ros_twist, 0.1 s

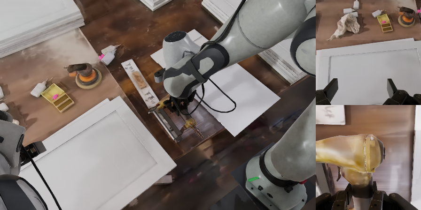R 374 -172 64, -24 -1 -97, -3 -100 1, 36. L 347 354 386, 47 1 -89, 0 -100 -1, 87. Camera 17 175 962, 42 -27 -87, -55 -84 0

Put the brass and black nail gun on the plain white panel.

right_twist: {linear: {x: 0.004, y: 0.003, z: 0.001}, angular: {x: -0.03, y: -0.04, z: 0.00}}
right_gripper: {position: 0.000}
left_twist: {linear: {x: 0.000, y: 0.000, z: 0.000}, angular: {x: 0.00, y: 0.00, z: 0.00}}
left_gripper: {position: 0.087}
